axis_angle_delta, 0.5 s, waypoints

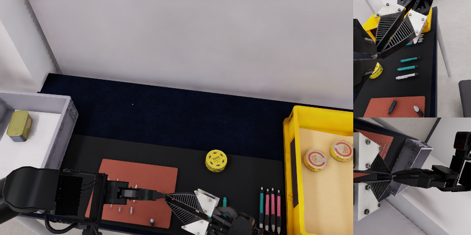R 439 41 195, 33 94 -11, 80 -21 57, 12. L 436 77 211, 28 -71 -64, 17 70 -70, 9. Camera 167 -16 1001, 54 9 -83, 16 -99 0

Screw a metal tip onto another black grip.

right position: -0.1 0.1 0.2; rotation: 0.76 -0.27 0.59 0.4; gripper: 0.0
left position: -0.1 0.1 0.2; rotation: 0.28 -0.71 -0.65 41.4; gripper: 0.0
